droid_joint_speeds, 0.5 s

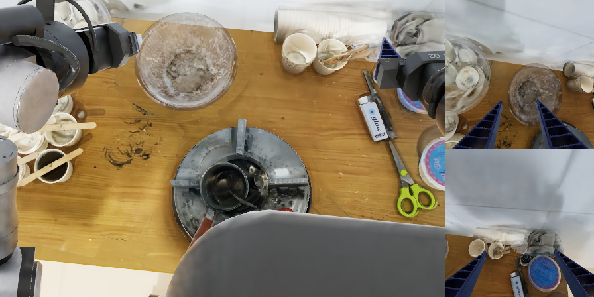R joints -10 -7 -6 -138 -14 88 -92, 432 -213 210, 78 13 -61, 15 -99 -2, 103. L joints -15 19 7 -125 31 95 65, 417 205 156, 56 -24 -79, 9 -93 35, 53. Camera 137 31 868, 19 2 -98, 9 -100 0

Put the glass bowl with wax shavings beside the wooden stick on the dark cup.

[0.00, 0.00, 0.00, 0.00, 0.00, 0.00, 0.00, 0.00, -0.08, 0.12, 0.01, 0.37, 0.33, 0.02, -0.26, 0.56]
